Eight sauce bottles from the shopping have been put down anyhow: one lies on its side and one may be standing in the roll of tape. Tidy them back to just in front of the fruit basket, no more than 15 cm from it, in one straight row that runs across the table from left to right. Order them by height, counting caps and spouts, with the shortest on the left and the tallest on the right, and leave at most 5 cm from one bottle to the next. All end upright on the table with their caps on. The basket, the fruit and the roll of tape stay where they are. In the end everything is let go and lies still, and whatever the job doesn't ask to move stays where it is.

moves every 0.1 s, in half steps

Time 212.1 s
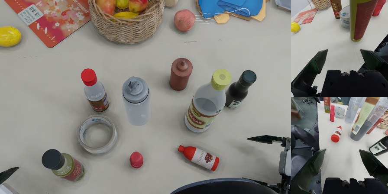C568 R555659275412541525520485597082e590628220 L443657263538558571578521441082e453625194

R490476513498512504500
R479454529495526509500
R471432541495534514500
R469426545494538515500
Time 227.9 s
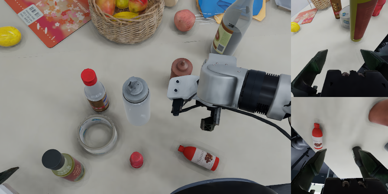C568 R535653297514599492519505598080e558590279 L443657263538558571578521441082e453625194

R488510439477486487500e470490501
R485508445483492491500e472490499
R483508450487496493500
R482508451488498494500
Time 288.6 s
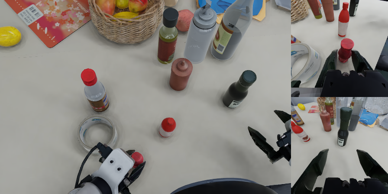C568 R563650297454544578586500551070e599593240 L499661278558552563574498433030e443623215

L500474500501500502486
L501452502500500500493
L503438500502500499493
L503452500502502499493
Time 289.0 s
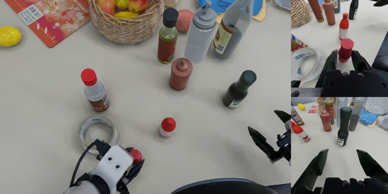C568 R563650297454544578586500551070e599593240 L499654278557552563574499433030e442620216

L504474499
L503492500
L501496502
L500496500
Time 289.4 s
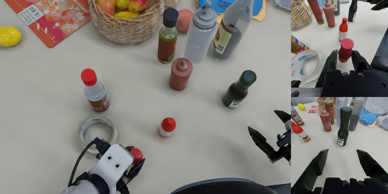C568 R563650297454544578586500551070e599593240 L499652278558552563574499433030e441618216

L500496500
hold
hold
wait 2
L472472522499488498490
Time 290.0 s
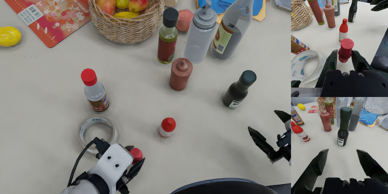C568 R563650297454544578586500551070e599593240 L498652278558552563574499433030e441617216

L443444544499478498490
L429440555500472500490
L427452557502472499490
L437470546502478499490
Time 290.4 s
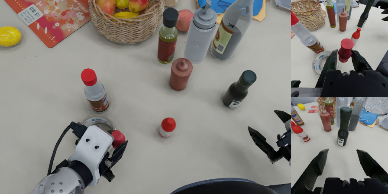C568 R563650297454544578586500551070e599593240 L488643286549552570583499444030e439610217

L432482546502478499490
L427488549502478499490
L418490554501476502490
L441492538501484502490
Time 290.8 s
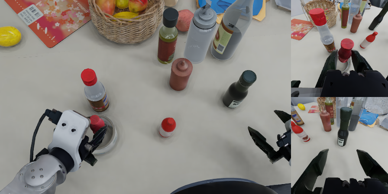C568 R563650297454544578586500551070e599593240 L477642293541552575589498454030e439609218

L440498537501482502490
L434504542500480500490
L421506552501476502490
L440512534498482501490
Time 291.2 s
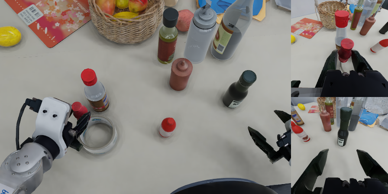C568 R563650297454544578586500551070e599593240 L468642300533551579593498463030e439610220

L443516534497480502490
L439516545498478501490
L427518559500474503490
L444520539497480502490
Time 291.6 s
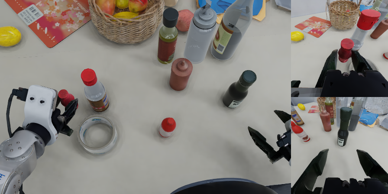C568 R563650297454544578586500551070e599593240 L460643308525550583596497473030e440614225

L450524539495480504490
L451522551497476502490
L445522569500472503490
L453522544497478505490
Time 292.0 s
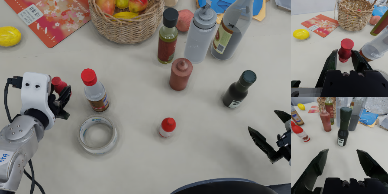C568 R563650297454544578586500551070e599593240 L454647316516551585599497484030e442618232

L456524544497478505490
L459520558498476504490
L459520570498474501490
L454528561495474504490
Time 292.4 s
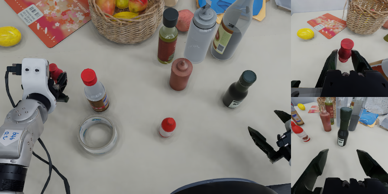C568 R563650297454544578586500551070e599593240 L449650327505551586600497496030e447622241

L459530552495476504490
L466524544498480504490
L474522535499486506490
L480520526501490504490
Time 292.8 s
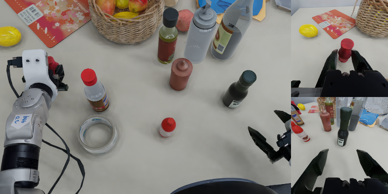C568 R563650297454544578586500551070e599593240 L445656333495553585600498507030e452623249

L486518521501492504490
L489510519501494504490
L493500513
L496500508
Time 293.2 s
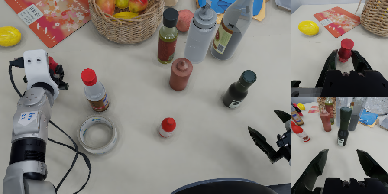C568 R563650297454544578586500551070e599593240 L443659335492553584599499511030e455623252

L501502507
L501506507
L501510507
L501504507
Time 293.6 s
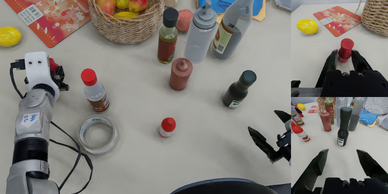C568 R563650297454544578586500551070e599593240 L443661335492552585599499511030e456624252

L502500506
L504500505
L505500503
L505500503
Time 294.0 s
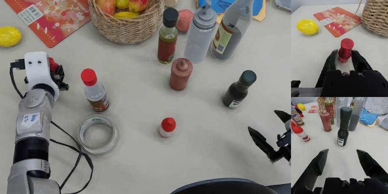C568 R563650297454544578586500551070e599593240 L443661336492552585599499511030e456624253

L505500503
L504500502
hold
hold
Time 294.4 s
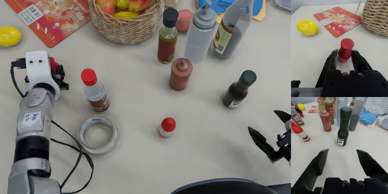C568 R563650297454544578586500551070e599593240 L443661336491552585599500510030e456624253

L500500500500500500519
L501500502500500500519
L501498502502500499514
L497496502
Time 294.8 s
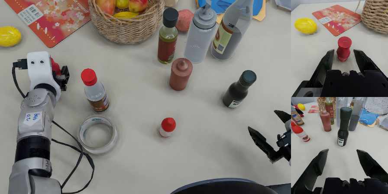C568 R563650297454544578586500551070e599593240 L443662336492553584599500510047e456624253

L497492502
L497494502
L498494501
L498494501
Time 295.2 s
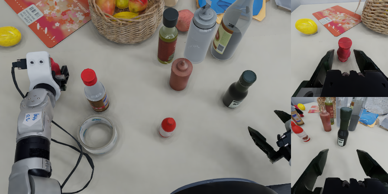C568 R563650297454544578586500551070e599593240 L443661336492553585599500510047e456624253

L501496502
hold
hold
L501490482
L503478462
